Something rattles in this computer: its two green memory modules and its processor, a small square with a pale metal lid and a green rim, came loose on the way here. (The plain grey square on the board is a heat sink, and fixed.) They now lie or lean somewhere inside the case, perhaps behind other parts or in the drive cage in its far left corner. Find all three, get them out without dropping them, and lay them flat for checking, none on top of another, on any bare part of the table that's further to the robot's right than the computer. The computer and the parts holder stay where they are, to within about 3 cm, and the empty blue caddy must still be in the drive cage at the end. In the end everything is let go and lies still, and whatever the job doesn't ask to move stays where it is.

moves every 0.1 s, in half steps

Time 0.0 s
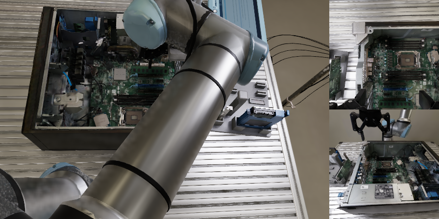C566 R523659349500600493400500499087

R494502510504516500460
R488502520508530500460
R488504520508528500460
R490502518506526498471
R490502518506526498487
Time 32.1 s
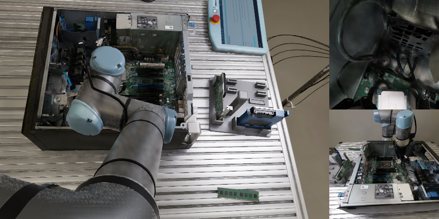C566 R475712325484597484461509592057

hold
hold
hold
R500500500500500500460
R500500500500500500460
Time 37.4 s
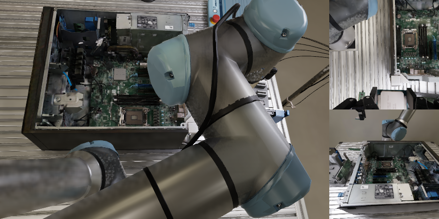C566 R543645310496600498500502600052

R602614509
R606632501
R602644491
R592654483
R578656473
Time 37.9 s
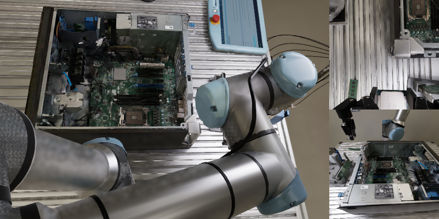C566 R566676309495600498500502600052

R562656466
R546646458
R530636456
R516620456
R504602462
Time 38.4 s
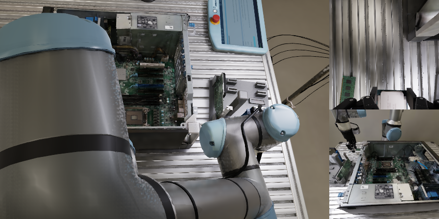C566 R574707300495600498500502600052

R498580466
R496558474
R496536484
R498516494
R500504498
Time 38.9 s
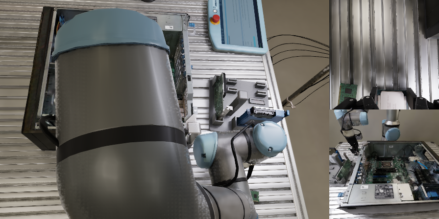C566 R573717296495600498500502600052

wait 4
R500504500
R500506500
R500508500
R500506500
R500504500500500498514
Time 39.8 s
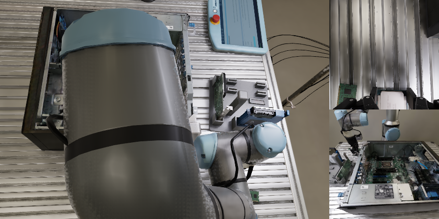C566 R573718296495600498500502600052

R500502500500500498511
R498500500500500500511
R500500500500500500505
R496486506
R494472510
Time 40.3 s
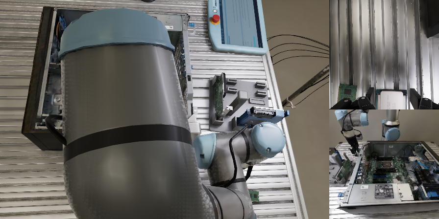C566 R573718296496600498500502600062

R486444520
R482428526
R478402538500500500460
R472390546502500500460
R470380556502500500460
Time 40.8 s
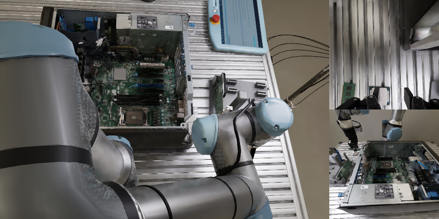C566 R568698303496600498500502600036

R468382560502498498473
R468384564500498496490
R466386564502496494500
R466388566502496494500
R464390566502494494500
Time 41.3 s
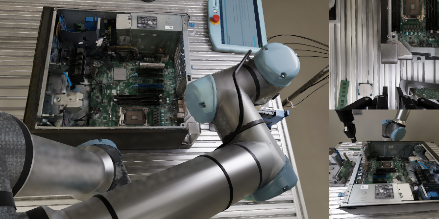C566 R561675316498600499498501600017

R478430544
R490468518
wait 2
R498498508
R492496528
R482494558
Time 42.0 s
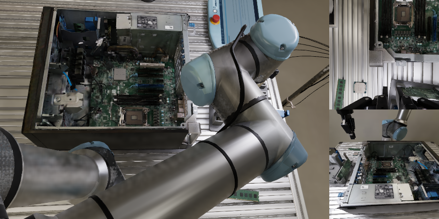C566 R558666325500600500496500600017

R469494588
R453494616
R431496638
R407498657
R377504667
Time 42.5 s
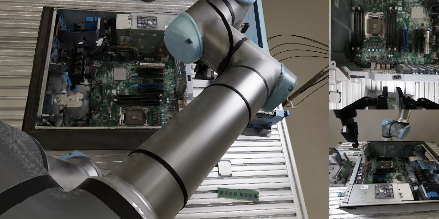C566 R543665353500600500496500600017

R349510671
R321518665
R297524653
R281530633
R273534609
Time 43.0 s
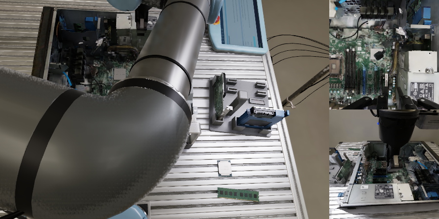C566 R500669388500600500496500600017

R277536583
R290534559
R320530537
R362526521
R414518511
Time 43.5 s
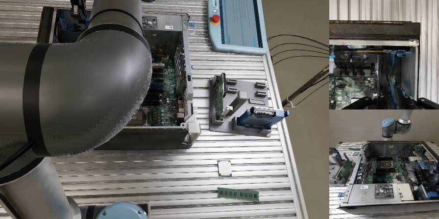C566 R461676399500600500496500600017

R462508504
R490502502
hold
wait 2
R500508502504500500495
R500514504506500500495
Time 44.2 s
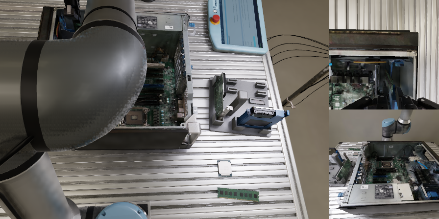C566 R456677400500600500496500600017

R500518502508500500495
R500512502508500500500
R500510500506500500500
R500508500
R500508500502500502500
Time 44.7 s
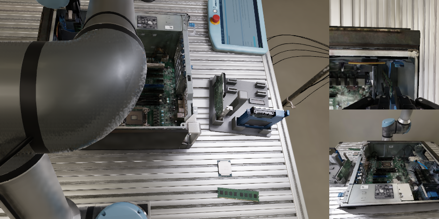C566 R456680400500600505496495600012

R500510500
R500510500502500500500
R500510500
R500510500
R500510498
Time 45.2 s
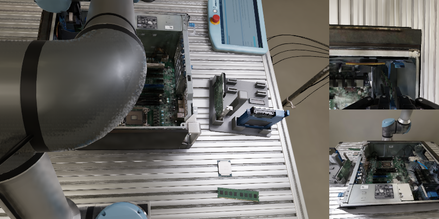C566 R456682401500600506496494600012

R500508498
R500508498
R500506500
R500508498
R500506498
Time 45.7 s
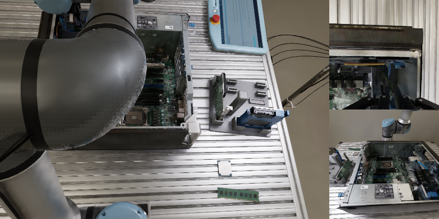C566 R456683401500600506496494600012

R500508498
R500508500
R500508500
R500504498502500500488
R500502498502500500488
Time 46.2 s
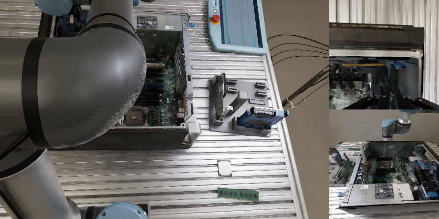C566 R456685400500600507496493600008

R500500498500500500489
hold
hold
hold
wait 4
R500502496496500500497
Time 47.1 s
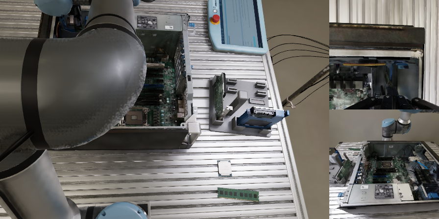C566 R456684400500600507496493600003

R500500494494500500497
R500500496492500500497
R500498498492500500497
hold
hold
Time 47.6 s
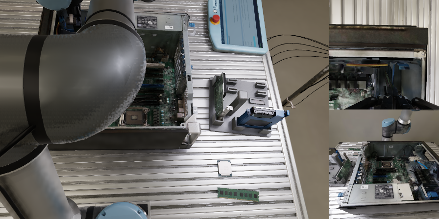C566 R456685399500600501496499600003

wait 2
R500488502
R500480500
R500456500
R500438500
R500408500
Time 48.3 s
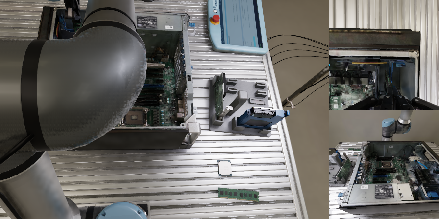C566 R456677399500600501496499600003

R500394498
R500374498
R500368500
R510364498
R518364496
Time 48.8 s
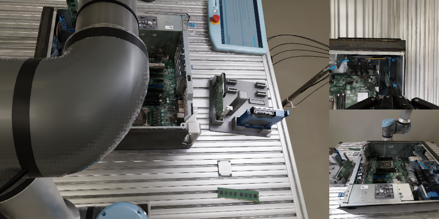C566 R457650399500600501496499600003

R544372492
R560376490
R548424492
R520464496
hold
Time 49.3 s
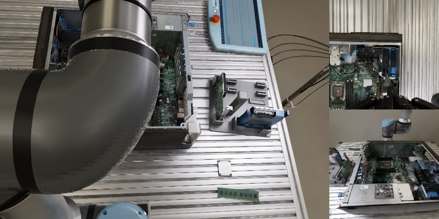C566 R465631398500600501496499600003

hold
R510498500502502500497
R540500502502508500497
R584502503500516500497
R632506503498526500497
R670508495498532500497
R704510483500540500497
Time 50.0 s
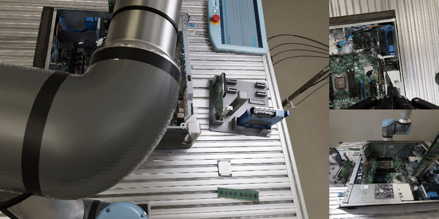C566 R491633398500600501513499599003

R730510466500544500497
R750512444500550500497
R759514418500554500497
R761516390500558500497
R753516364500560500497
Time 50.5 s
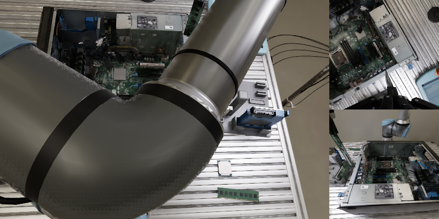C566 R547636381501600501552499585003

R739518340500560500497
R719518321500558500497
R695518309500558502497
R667518303500556502497
R639518303500554500497
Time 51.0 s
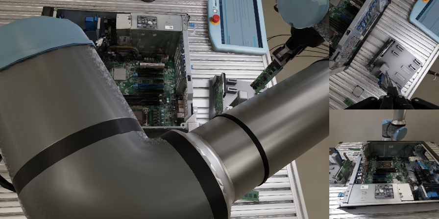C566 R590640344500600500582500557003

R611516309500548500497
R587514323500544500497
R563514348500538500497
R545512374500532500497
R527508406500524500497
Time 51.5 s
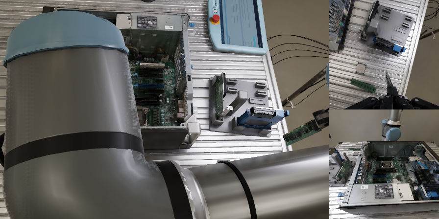C566 R610643305500600500597500525003

R516504442500514500497
R506502476
R502500494
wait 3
R502506498498500504497
R510520500498500512497
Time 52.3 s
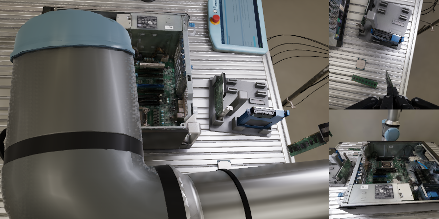C566 R611644299499600500598501521003

R520542502496500524497
R528564504494502536498
R532584504490502546497
R534602504488502554497
R532616506488500560497
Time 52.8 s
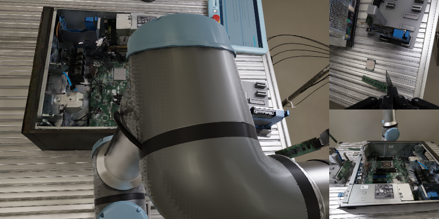C566 R617658300472596495594529519003

R526626504486500564497
R518630504486500566498
R512632502486498566498
R504628500486498564497
R496622500486498560498
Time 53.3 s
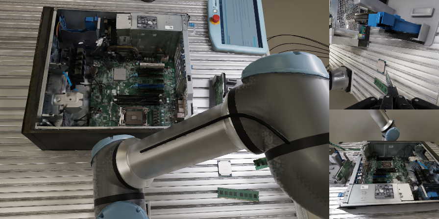C566 R621689300426565485564576513003

R490608498488500552498
R490590498490500544498
R490568498492498534498
R494544500496498520498
R494520502498500508498
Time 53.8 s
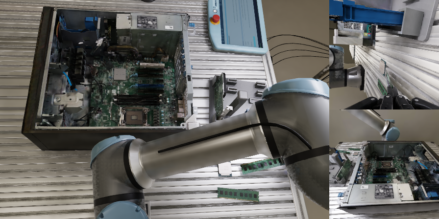C566 R619705300411541481540591509003

R498506500
hold
hold
hold
hold
hold
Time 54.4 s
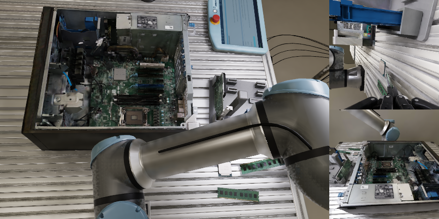C566 R619706300411541481540591508003

hold
hold
hold
R500502500500500500528
R500502500500500500528
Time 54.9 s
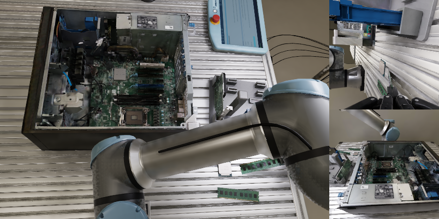C566 R619706300411541481540591508009

R500510500502500492527
R498518500504500482514
R498522500508500470500
R500518500508500464500
R502518500508500460500
